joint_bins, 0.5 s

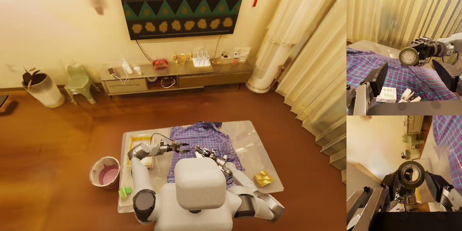R joints -64 45 0 86 123 -28 -22, 483 -124 203, 63 77 -9, -14 -1 -99, 47. L joints 171 74 -63 -47 -137 -35 77, 491 -55 211, -2 -100 -4, -92 1 39, 75. Camera -117 70 1427, 62 0 -78, -4 -100 -3

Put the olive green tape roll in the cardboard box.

138 132 112 125 130 134 120 1 127 154 169 139 73 120 147 85
